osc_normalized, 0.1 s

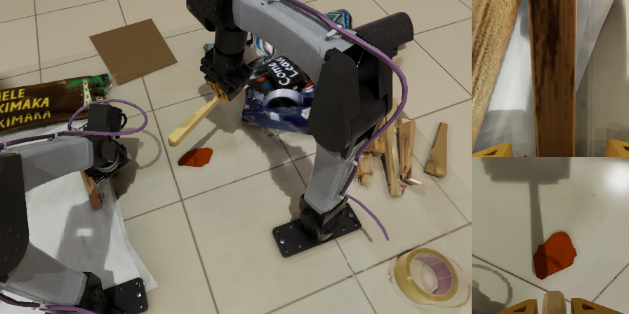R 310 -136 190, 9 10 -99, -86 -50 -13, 12. L 332 179 22, 46 21 -86, 40 -92 -1, 43. Camera -133 -8 697, 48 -16 -86, -34 -94 -1

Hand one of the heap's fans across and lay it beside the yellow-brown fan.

[0.000, 0.000, 0.000, 0.000, 0.000, 0.000, 1.00, 0.001, -0.002, 0.001, 0.000, 0.006, -0.001, 0.05]
